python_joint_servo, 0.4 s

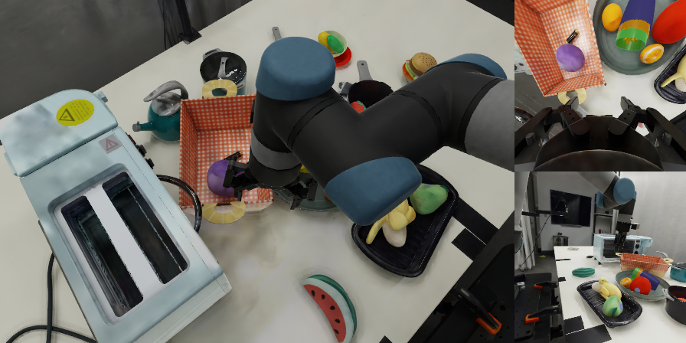R joints -187 -74 103 -118 -84 42, 568 95 149, 0 11 -99, -75 -66 -7, 85. Camera 410 249 677, 35 -30 -89, -65 -76 0
arm.servo_j([-3.260, -1.300, 1.800, -2.055, -1.457, 0.727])
arm.gripper.move(0.085)

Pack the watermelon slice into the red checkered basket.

arm.servo_j([-3.243, -1.558, 2.173, -2.179, -1.541, 0.213])
